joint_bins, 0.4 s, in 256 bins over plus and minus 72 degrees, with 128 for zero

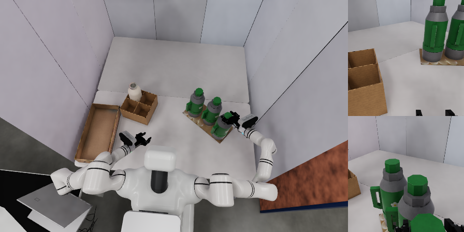R joints 7 81 -78 -71 -75 -57 114, 468 -344 266, 74 48 -48, 54 -84 -1, 62. L joints 6 -85 139 106 20 -11 -54, 333 138 134, 69 -48 -54, -57 -82 0, 44. Camera -128 -49 1354, 46 2 -89, 9 -100 2

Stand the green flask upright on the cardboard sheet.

126 127 129 127 129 127 127 255 128 128 128 128 128 128 128 176
